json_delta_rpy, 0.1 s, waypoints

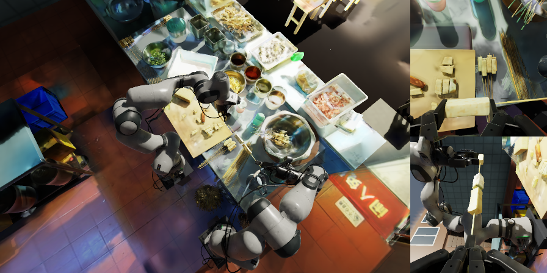R 392 -47 343, -50 86 0, -1 0 -100, 2. L 411 305 335, -1 -20 -98, -7 -98 20, 64. Camera 35 -19 1440, 18 24 -95, 80 -59 0

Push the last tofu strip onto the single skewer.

{"right": {"position": {"x": 0.0, "y": 0.0, "z": -0.1}, "rotation": {"roll": -0.1, "pitch": -0.5, "yaw": 0.1}, "grip": 0.00}, "left": {"position": {"x": -0.7, "y": -10.2, "z": 0.6}, "rotation": {"roll": 0.1, "pitch": -0.2, "yaw": 1.8}}}
